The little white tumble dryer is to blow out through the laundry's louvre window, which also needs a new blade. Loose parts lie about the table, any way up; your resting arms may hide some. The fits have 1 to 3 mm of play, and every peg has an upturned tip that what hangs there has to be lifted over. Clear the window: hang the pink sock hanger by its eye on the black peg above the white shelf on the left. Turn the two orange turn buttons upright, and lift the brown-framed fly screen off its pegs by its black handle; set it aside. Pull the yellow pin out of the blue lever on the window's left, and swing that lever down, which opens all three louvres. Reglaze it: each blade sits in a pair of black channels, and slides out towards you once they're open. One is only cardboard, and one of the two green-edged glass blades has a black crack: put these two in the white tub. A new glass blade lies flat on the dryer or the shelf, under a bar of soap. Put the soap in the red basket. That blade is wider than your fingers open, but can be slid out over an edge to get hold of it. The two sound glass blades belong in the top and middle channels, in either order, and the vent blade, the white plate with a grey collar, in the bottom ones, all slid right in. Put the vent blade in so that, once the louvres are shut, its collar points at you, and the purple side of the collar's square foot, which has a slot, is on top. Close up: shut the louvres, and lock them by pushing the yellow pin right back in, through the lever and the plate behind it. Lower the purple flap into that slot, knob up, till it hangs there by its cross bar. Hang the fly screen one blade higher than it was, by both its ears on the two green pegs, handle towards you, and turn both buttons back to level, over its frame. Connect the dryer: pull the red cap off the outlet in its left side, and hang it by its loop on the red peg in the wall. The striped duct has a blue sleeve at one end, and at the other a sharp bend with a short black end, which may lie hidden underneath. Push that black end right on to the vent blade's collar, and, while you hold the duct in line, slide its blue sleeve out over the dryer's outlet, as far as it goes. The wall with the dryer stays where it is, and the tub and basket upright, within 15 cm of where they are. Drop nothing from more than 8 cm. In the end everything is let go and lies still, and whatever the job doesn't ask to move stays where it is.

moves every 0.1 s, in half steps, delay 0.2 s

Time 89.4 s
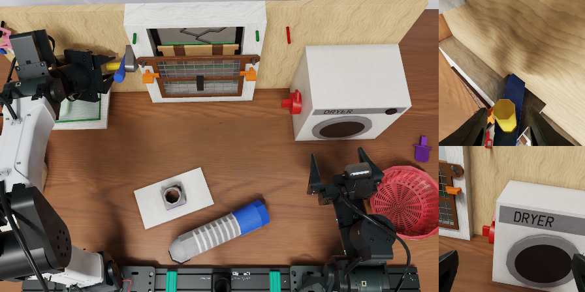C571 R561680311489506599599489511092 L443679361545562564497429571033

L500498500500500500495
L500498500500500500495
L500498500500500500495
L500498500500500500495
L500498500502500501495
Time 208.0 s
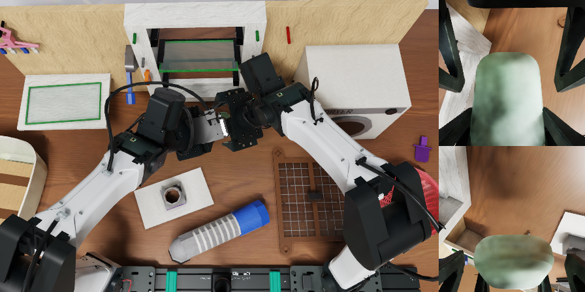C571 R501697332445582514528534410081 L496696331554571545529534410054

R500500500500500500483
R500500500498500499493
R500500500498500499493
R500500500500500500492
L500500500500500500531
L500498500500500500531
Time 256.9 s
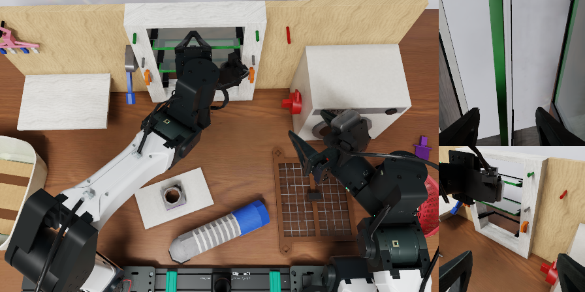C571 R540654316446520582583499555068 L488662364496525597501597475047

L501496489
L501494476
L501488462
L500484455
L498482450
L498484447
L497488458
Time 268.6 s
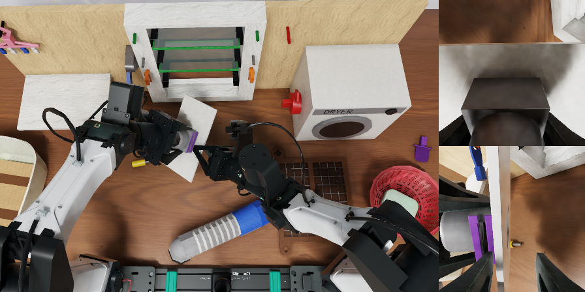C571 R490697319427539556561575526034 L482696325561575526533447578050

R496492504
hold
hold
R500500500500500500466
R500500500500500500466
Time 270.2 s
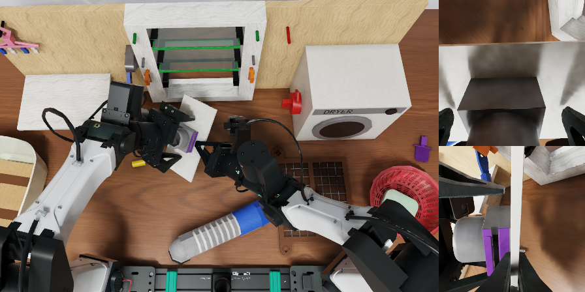C571 R489695321427537557560576527005 L482696325561575526533446577090

L499504497
L499504497
L501502498
L501504498
L501502498
L499504497
L501502498
hold
L490490493
L479476489
L461452485
L452428489507504499500
L463428497513506497500
L478440504515508497500
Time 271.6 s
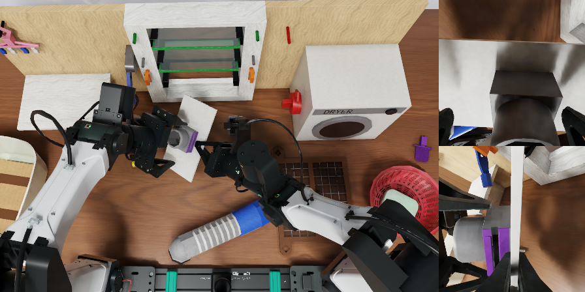C571 R489695321427537557560576527005 L477694321559577523531452582090

L492466503513510497500
L498480504510508498500
L502484505507506499500
L502484505505506498500
L502484505505504498500
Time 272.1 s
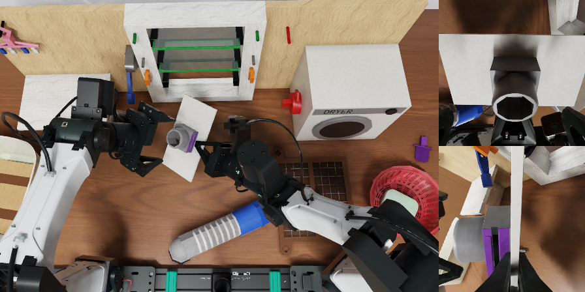C571 R489695321427537557560576527005 L473687320560576525532449580090

L501486507507504499500
L500492504
L500494504
L501494503
L501496503
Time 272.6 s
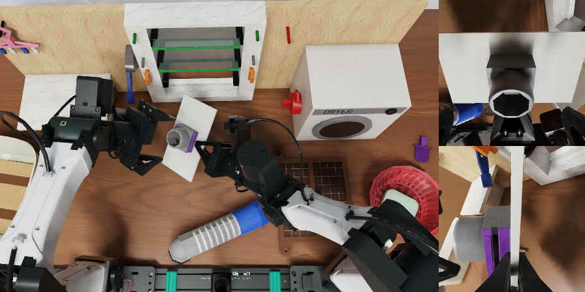C571 R489695321427537557560576527005 L473686321561575525533447578090

hold
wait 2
R500496496507500490496 L492492503511504501500
R499492493513500479496 L486484506521508499500
R506480488532500451496 L467464508549520505500
R512464490551500430496 L454454506572532509500
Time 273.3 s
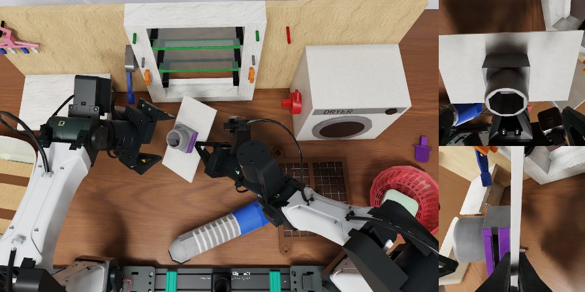C571 R489696320427539557561574527005 L472684322561574528533444576090

R521450506574496412496 L445450494590540521500
R534450522585492399496 L443454484598544532500
R544470538586490387496 L446458477603546545500
R545482548586488380496 L450460475604544555500
R536492561581486375496 L455464470602540565500
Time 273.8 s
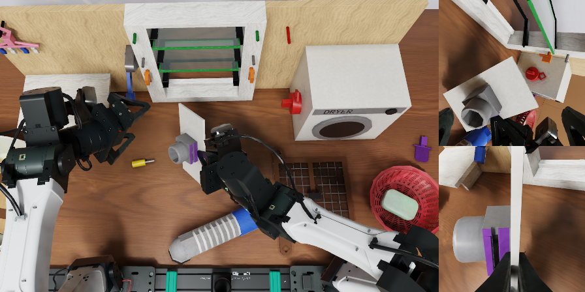C571 R491693315446552566584527548005 L460669324560556557549418529090

R526510567576486368496 L459468466600536573500
R513520567571486364496 L465474462593532578500
R504518563569488360496 L470480462587528580500
R497514550560492364496 L479490467573522573500
R494512538554498368496 L487500473560518564500
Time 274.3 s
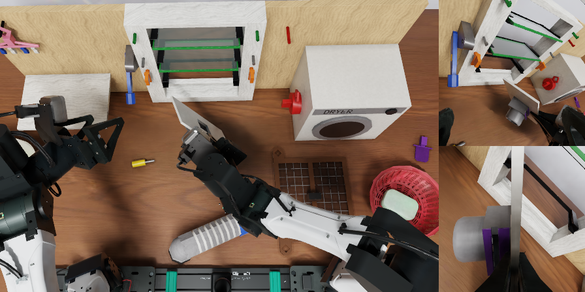C571 R494694326472544585566444550005 L448656319552532579581451467090

R495510536542504387496 L494512481539514547500
R498512539534508403496 L497520487524510532500
R506512537519508431496 L500524496510506516500
R510514534510508454496 L500526500501504507500
R511510523505506473496 L499528502
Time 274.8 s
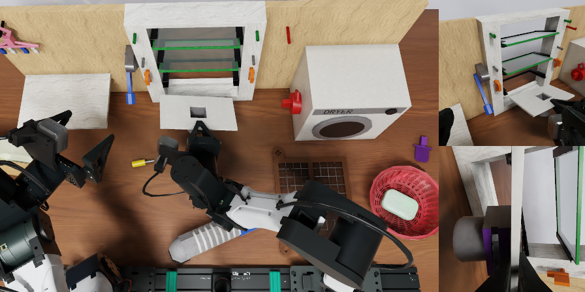C571 R489696334490527596514405528005 L445651314548520585587499451090

R510508516502506483496 L498530504495502497500
R510508512502506487496 L498530504493502496500
R509508509500506491496 L498530504491500495500
R509508509500508491496 L498524504493500496500
R509510509499508493496 L499516502495500497500
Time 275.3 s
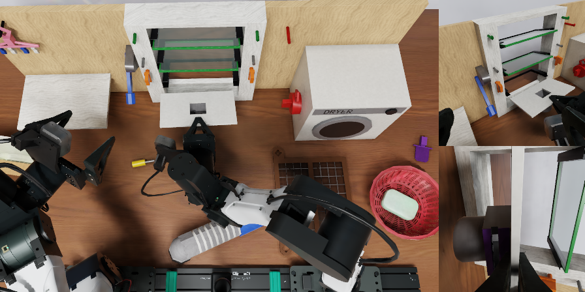C571 R489696336493525597501403525005 L445652314549519585586503450090

R510508507501506494496 L499510502
R507508504500504496496 L499506502
R504504502 L499506502
hold
hold
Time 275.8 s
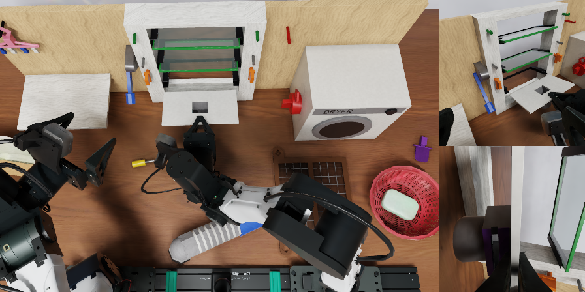C571 R490697337496525597499403525005 L445654314549520585586502449090

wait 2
R499500506
R499500511
R500502518502500501496
R497502523
R494502521504498502496
R493500519
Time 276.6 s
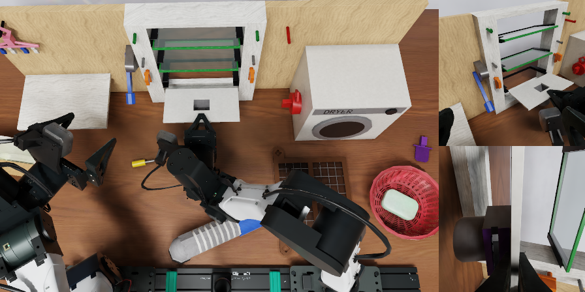C571 R491697339498524597499403524005 L445654314549520585586501449090

R491500509
R491500504500494500496
R491500500499494502496
R491500500499494502496
R491500500499494502496
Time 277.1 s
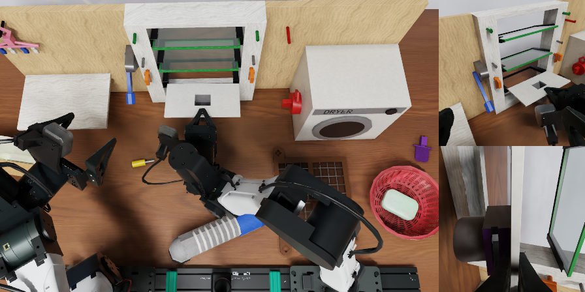C571 R491698342499522598499402522005 L445654314549520585586501449090

R491500500
R493500501
R496500500
hold
hold
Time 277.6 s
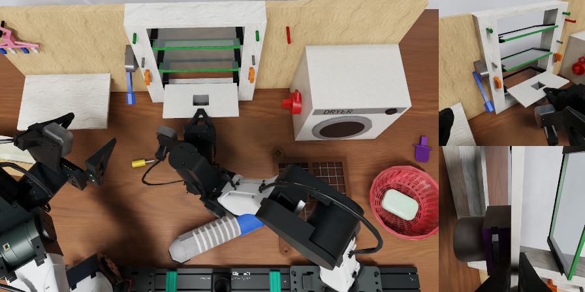C571 R490698342497523597499403523005 L445654314549520585586501449090

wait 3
R502502501
R502506501503502499496
R502508505
R504514506
R505510512
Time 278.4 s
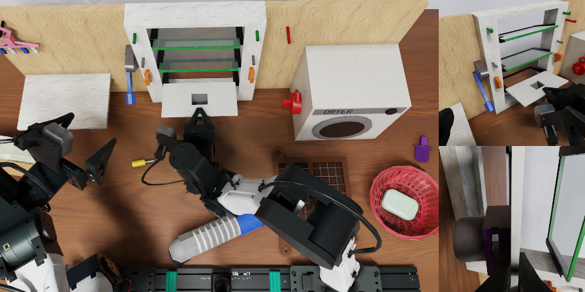C571 R489697342496522598501402522005 L445654314549521585586501449090

R503504517
R501502521
R497502523
R495500515
R496500507
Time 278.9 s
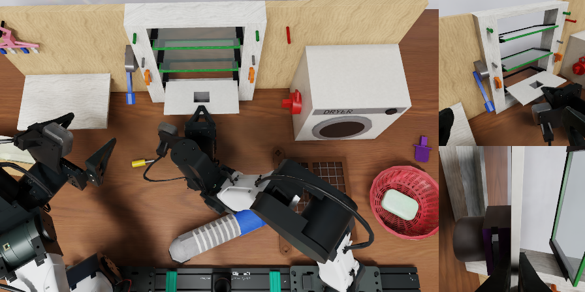C571 R490699345498522598499402522005 L445654314549521585586501449090

hold
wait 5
R497502514
R497504528
R498506544
R500508554
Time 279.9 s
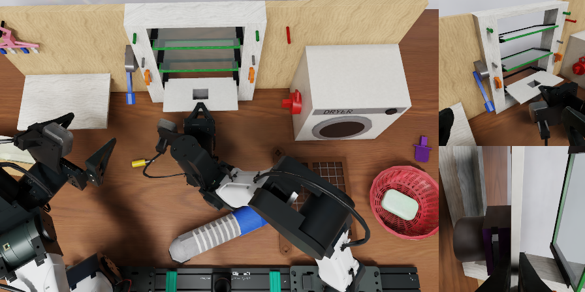C571 R490700348497522598499402522005 L445654314549521585586501449090

R497508555
R498506553
R496504543
R498504539
R497502532
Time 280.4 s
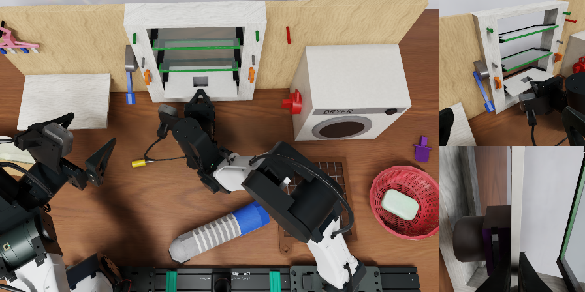C571 R489702358498522598499402522005 L445654314549521585586501449090

R499502529
R500500518
R500496509
R500498509
R500496509
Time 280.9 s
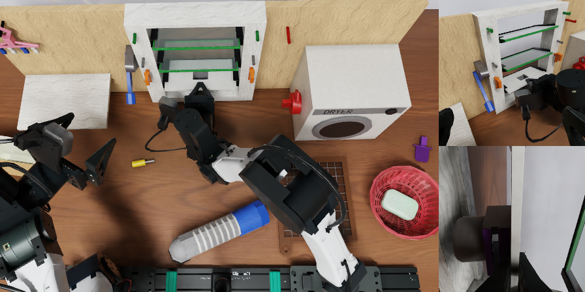C571 R489703363497522598499402522005 L445654314549521585586501450090

R500498509
R500498509
R500498509
R500498509
R500496509
R500498509
R500496509
R500496509
R500498509
R501496503502500501528
R500494496503500499528
R501500494501500498518
R502510487
R502510487
R502512487
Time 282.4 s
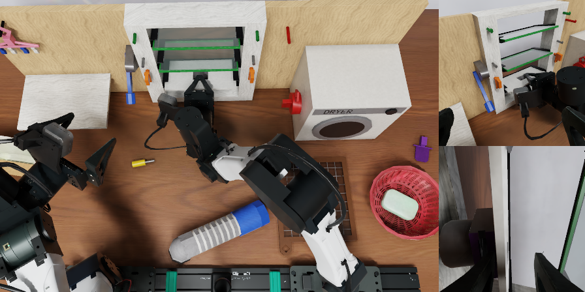C571 R489701364497520598500402520032 L445654314549521585586501450090

R502510487
R502512487
R503510490
R506510492
R506510492
R505508494
R502502496
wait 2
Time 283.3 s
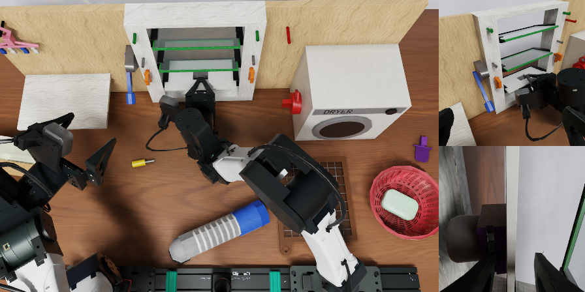C571 R490703363498521598499402521032 L445654314549521585586501450090

hold
R499496484 L497510510498496499460
R499492470 L494520521496494500460
R499484457 L487552552490484502481
R499468453502500505500 L483576577487476504500
R501460445502500514500 L485606591481462502500
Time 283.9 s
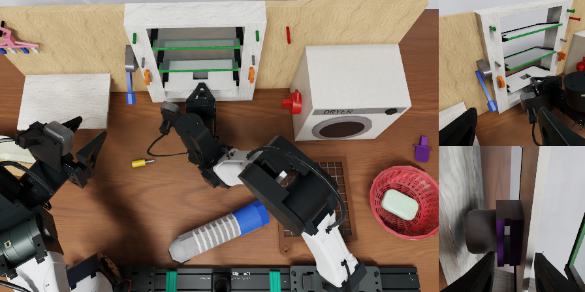C571 R490705360498523597496403523032 L444656316548521585587503451051

R507460438499498520500 L485620596480450499500
R518458451491490540500 L494628582484440496500
R526456466484484559500 L497626568489432495500
R539438468473476580500 L494608538493432492500
R554426465464472594500 L487592516495432488500
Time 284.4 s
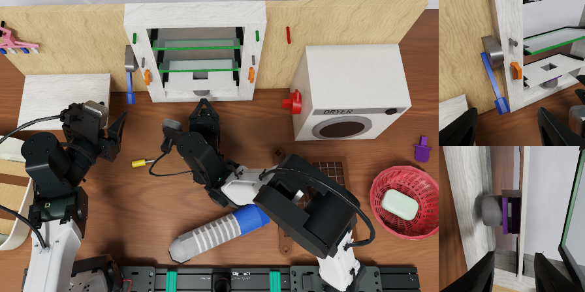C571 R492701347493526596502404527032 L448677334533527591593505465050

R563412451462474597500 L478562509501440489500
R559406440465476596500 L477548511504448488500
R561410432467480591500 L474536520502460492500
R568412432467482587500 L477526531501472494500
R571408431471488584500 L482512531501482494500
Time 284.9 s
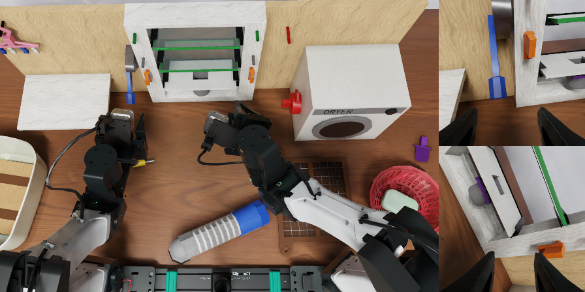C571 R511686338470537588544423547032 L451693338506525597600502493050

R571404431474492586500 L492496534504490496500
R565402430477494585500 L498478530509494496500
R560408430475496584500 L499474524509496496500
R541418438478494574500 L498476517509496496500
R524416447484492568500 L498474517509496496500
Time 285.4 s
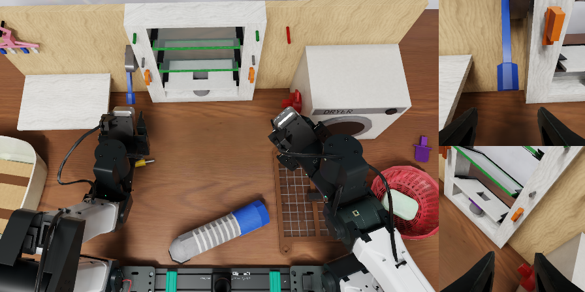C571 R533668325457531585576462553032 L449699341499529596600502501050

R508424462492490552500 L498476517507496495500
R500434473495490540500 L498476517507496495500
R491454482496490525500 L498482513506496496500
R490464488499492515500 L499492506
R492466494504494511500 L498496504
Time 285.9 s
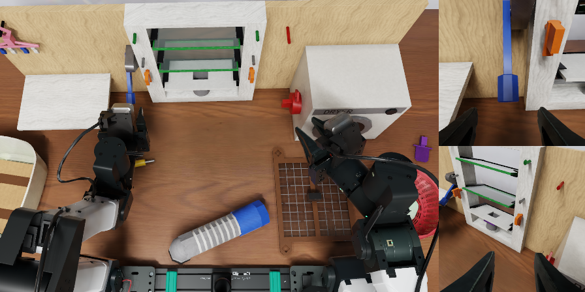C571 R541658317450523583585495552032 L449696343498526597600500502050

R495470497505494507500
R496470498504496504500
R496472498505496503500
R496476500505496503500
R497488501
